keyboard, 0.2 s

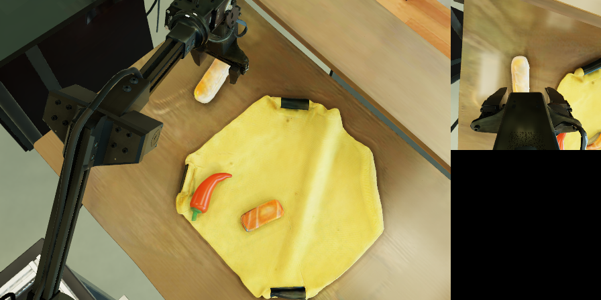R -10 766 447, 2 100 0, 85 -1 -52, 56. Camera 824, 0 93 37, 100 0 0

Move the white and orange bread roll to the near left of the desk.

> a2 f3 w3
